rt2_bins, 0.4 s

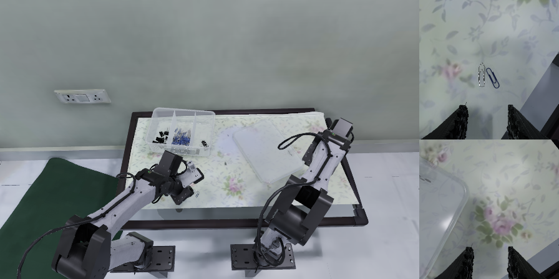R 269 -407 136, 25 -20 -95, -61 -79 1, 30. L 214 49 70, 23 -39 -89, -84 -55 2, 33. Camera -153 -37 938, 56 0 -83, -2 -100 -2

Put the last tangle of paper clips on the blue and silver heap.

0 128 128 128 128 128 128 173 128 125 119 128 126 125 161
